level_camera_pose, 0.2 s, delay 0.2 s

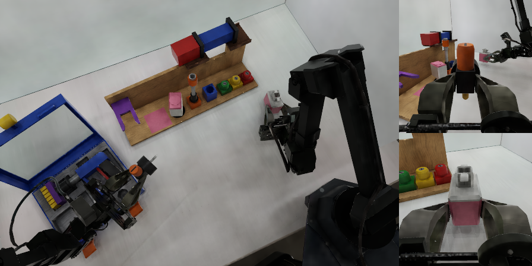R 227 717 357, -15 29 95, 99 4 15, 38. L -157 620 125, 68 -4 74, 74 0 -68, 26. Camera 763, -1 94 35, 100 1 0
R557679339485529595599504515038 L461655281568496574574500432026

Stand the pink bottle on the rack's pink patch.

R550678338476528593597503524000 L461655281568496574574500432000
